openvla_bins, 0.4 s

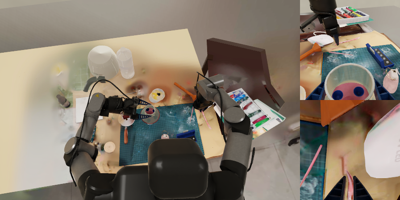R 320 66 1265, 7 51 86, 94 -31 11, 10. L -3 58 1125, 97 14 21, -5 92 -39, 59. Camera 1217, -1 -39 -92

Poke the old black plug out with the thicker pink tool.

129 130 133 128 128 128 0 128 129 128 128 128 128 44
